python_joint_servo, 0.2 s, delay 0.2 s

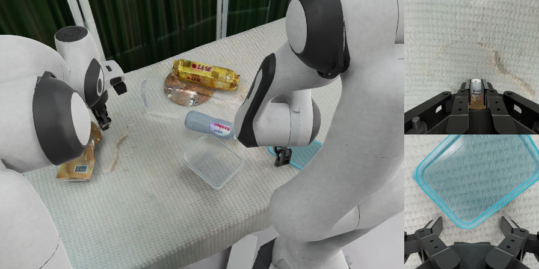R joints -12 7 -5 -171 12 178 29, 284 -359 9, 0 0 -100, -97 22 0, 85. L joints -13 30 -8 -114 7 142 16, 570 36 59, -1 1 -100, -100 -6 1, 15. Camera -141 101 981, 49 -26 -83, -48 -88 0
right.servo_j([-0.213, 0.119, -0.086, -2.985, 0.213, 3.107, 0.499])
right.gripper.move(0.085)
left.servo_j([-0.223, 0.527, -0.142, -1.982, 0.125, 2.487, 0.278])
left.gripper.move(0.015)

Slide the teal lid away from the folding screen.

right.servo_j([-0.287, 0.139, -0.125, -2.948, 0.306, 3.081, 0.599])
left.servo_j([-0.225, 0.356, -0.210, -2.293, 0.145, 2.635, 0.384])
left.gripper.move(0.000)
